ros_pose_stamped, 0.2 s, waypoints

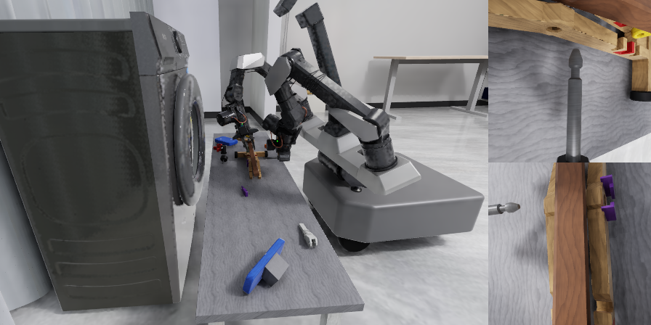R 272 -121 370, -30 18 -94, 94 -9 -32, 19. L 160 -13 364, -4 -63 -77, -3 -77 63, 17. Camera 451 1023 770, -12 -92 -37, -99 13 -1
right_pose: {position: {x: 0.2722, y: -0.1205, z: 0.3700}, orientation: {x: -0.737, y: -0.651, z: 0.056, w: 0.169}}
right_gripper: {position: 0.0194}
left_pose: {position: {x: 0.1601, y: -0.0127, z: 0.3636}, orientation: {x: 0.942, y: -0.023, z: -0.014, w: 0.335}}
left_gripper: {position: 0.0169}

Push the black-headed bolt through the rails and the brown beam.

right_pose: {position: {x: 0.2692, y: -0.1191, z: 0.3739}, orientation: {x: -0.734, y: -0.667, z: 0.009, w: 0.125}}
right_gripper: {position: 0.0000}
left_pose: {position: {x: 0.1625, y: -0.0151, z: 0.3487}, orientation: {x: 0.942, y: -0.022, z: -0.014, w: 0.335}}
left_gripper: {position: 0.0000}
